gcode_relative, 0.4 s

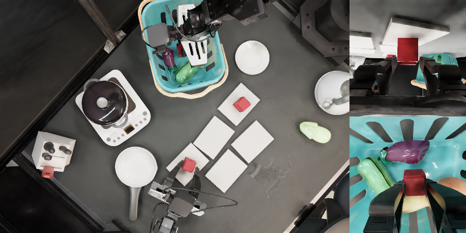R 266 -112 47, 13 20 -97, 82 -57 -1, 31. L 34 123 42, 26 -84 -48, 95 30 -1, 47. Camera 153 60 781, 0 -2 -100, -74 -67 1

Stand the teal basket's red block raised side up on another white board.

T1 G91 G1 X-30.0 Y4.1 Z91.3 A8.0 B-6.4 C3.4 S0.0
T2 G91 G1 X9.5 Y12.3 Z41.5 A-0.5 B16.4 C5.8 S48.1
